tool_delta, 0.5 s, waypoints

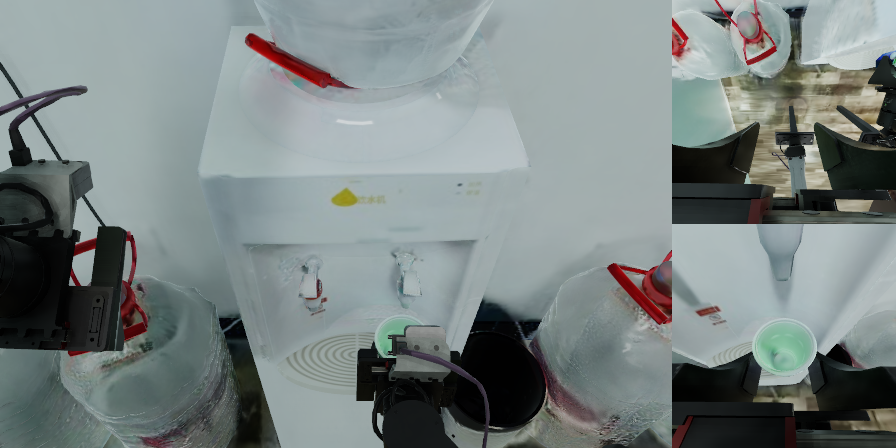R 75 629 315, 3 11 99, 100 1 -3, 65. L -253 420 229, 0 90 43, 100 1 -4, 87. Camera 1168, -1 76 65, 100 2 0

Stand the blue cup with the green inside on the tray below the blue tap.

R501499503501500497470 L500500500
